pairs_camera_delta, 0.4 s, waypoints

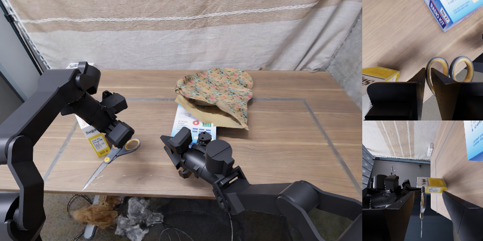R -46 69 573, -78 -40 49, 13 66 74, 48. L -191 44 599, 28 50 82, 75 42 -51, 7. Camera 614, -2 -69 -73

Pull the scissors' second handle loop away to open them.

R: position x=-21 y=+23 z=-10 rotation rx=-2.8 ry=-7.6 rz=+1.0 grip=+4 | L: position x=+21 y=-19 z=+8 rotation rx=+0.9 ry=+6.8 rz=+7.6 grip=-7
